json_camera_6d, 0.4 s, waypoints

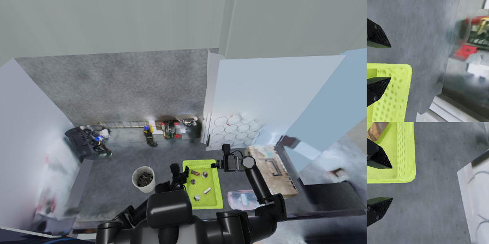R 237 328 1190, -20 37 91, 98 13 17, 49. L -3 339 1190, 14 -21 97, 97 -19 -18, 48. Camera 1188, -2 -65 -76
{"right": {"position": [0.237, 0.328, 1.190], "rotation": [0.053, -0.922, 0.383, 0.978, 0.125, 0.165], "gripper": 0.049}, "left": {"position": [-0.003, 0.339, 1.190], "rotation": [-0.219, -0.960, -0.176, 0.965, -0.187, -0.182], "gripper": 0.048}}

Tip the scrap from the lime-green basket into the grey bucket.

{"right": {"position": [0.233, 0.334, 1.194], "rotation": [0.056, -0.919, 0.389, 0.977, 0.131, 0.168], "gripper": 0.000}, "left": {"position": [0.000, 0.345, 1.195], "rotation": [-0.216, -0.961, -0.174, 0.965, -0.182, -0.191], "gripper": 0.000}}
